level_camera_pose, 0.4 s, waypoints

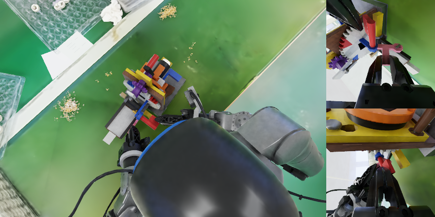R -11 661 97, -98 19 10, 19 98 -2, 0. L -81 658 66, -13 62 77, -47 65 -60, 14. Camera 765, 0 98 19, 100 0 0
R497665274402519510519598498000 L480665267487562577453565440014

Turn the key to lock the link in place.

R498667274402518511518598499000 L480665267487563577453565440000
